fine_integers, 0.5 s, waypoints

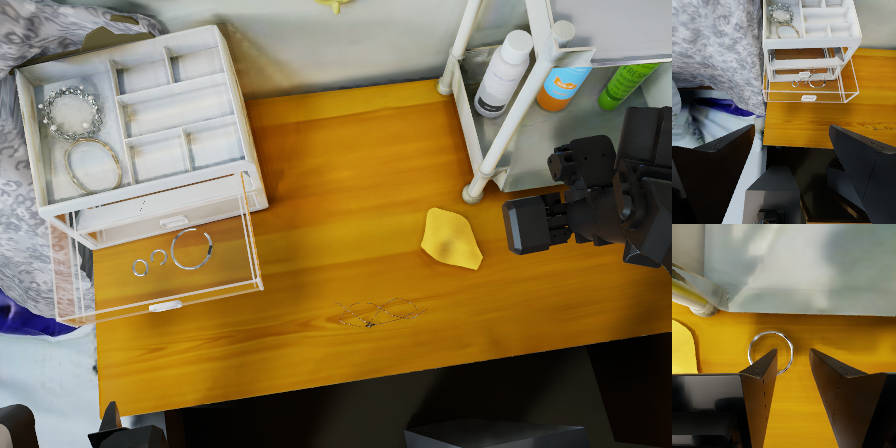R 322 -334 34, 33 0 -94, 0 -100 0, 29. L 173 198 252, 64 0 -77, 1 -100 1, 69. Camera 146 -14 754, 29 -5 -96, -19 -98 0
32243,-33411,3362,30968,7,5263,2894,17284,19752,25203,29502,150,10605,6888

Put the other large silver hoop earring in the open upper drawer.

32439,-33443,1175,30971,3,5256,1579,17287,19750,25205,29496,152,10613,7012
